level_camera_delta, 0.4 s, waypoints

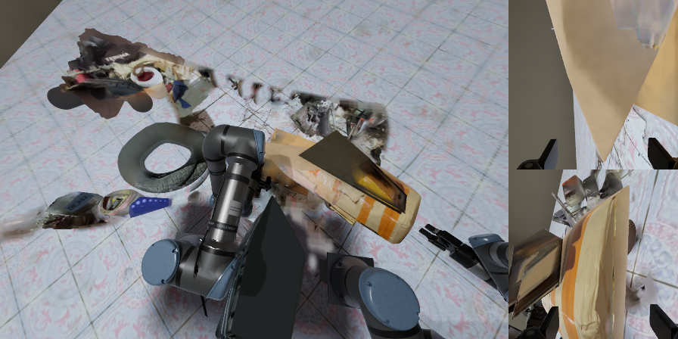R 669 861 64, -57 33 75, 37 92 -13, 88. L -13 876 434, 35 21 91, -8 98 -20, 88. Camera 1017, -7 92 38, 100 7 0

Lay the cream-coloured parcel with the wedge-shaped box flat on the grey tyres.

R498513503504499503500 L503501501501497499500
